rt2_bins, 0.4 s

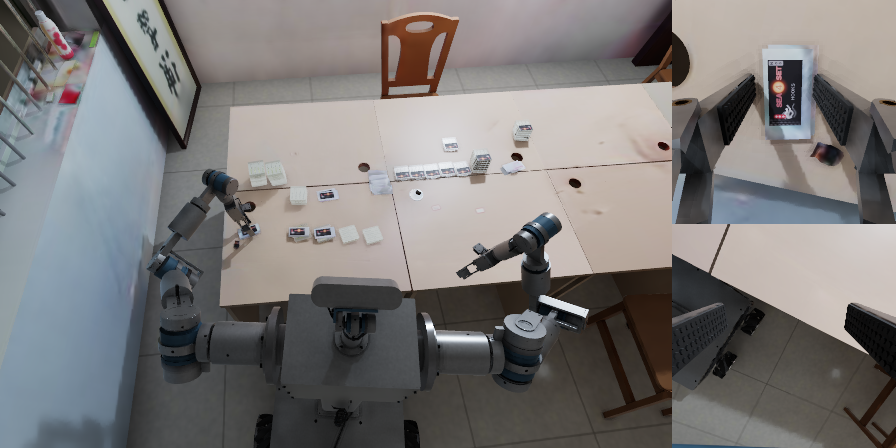R 341 -411 195, 22 4 -97, 57 -82 9, 93. L 551 389 18, 3 -18 -98, -91 -40 4, 50. Camera -183 37 1388, 49 0 -87, 4 -100 2

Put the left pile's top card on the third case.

0 128 128 128 128 128 128 1 128 129 126 128 128 128 118
